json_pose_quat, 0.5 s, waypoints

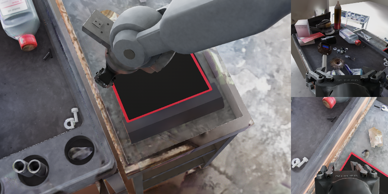R 434 50 10, 22 23 -95, 72 -69 0, 43. L 291 455 174, 73 -33 -59, -38 -92 5, 102. Camera 79 25 865, 31 -6 -95, -18 -98 0
{"right": {"position": [0.434, 0.050, 0.010], "rotation": [0.063, -0.908, -0.386, -0.150], "gripper": 0.043}, "left": {"position": [0.291, 0.455, 0.174], "rotation": [0.108, 0.878, -0.162, 0.437], "gripper": 0.102}}

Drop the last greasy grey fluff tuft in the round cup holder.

{"right": {"position": [0.525, 0.004, -0.110], "rotation": [0.007, -0.981, -0.141, -0.136], "gripper": 0.046}}
